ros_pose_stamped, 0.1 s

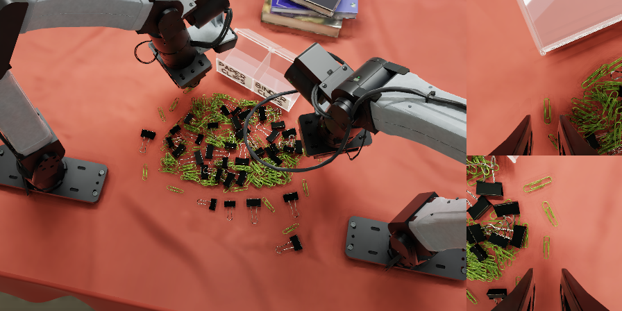R 134 -145 61, 13 5 -99, 39 -92 0, 24. L 224 110 39, 11 -11 -99, -67 -74 1, 24. Camera -215 -61 852, 35 7 -93, 21 -98 0
right_pose: {position: {x: 0.1339, y: -0.1451, z: 0.0607}, orientation: {x: -0.977, y: -0.201, z: -0.068, w: 0.013}}
right_gripper: {position: 0.0243}
left_pose: {position: {x: 0.2243, y: 0.1098, z: 0.0393}, orientation: {x: 0.930, y: -0.360, z: 0.072, w: 0.032}}
left_gripper: {position: 0.0242}

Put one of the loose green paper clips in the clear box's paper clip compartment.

right_pose: {position: {x: 0.1340, y: -0.1450, z: 0.0607}, orientation: {x: -0.977, y: -0.201, z: -0.068, w: 0.013}}
right_gripper: {position: 0.0241}
left_pose: {position: {x: 0.2242, y: 0.1105, z: 0.0174}, orientation: {x: 0.936, y: -0.345, z: 0.064, w: 0.023}}
left_gripper: {position: 0.0239}
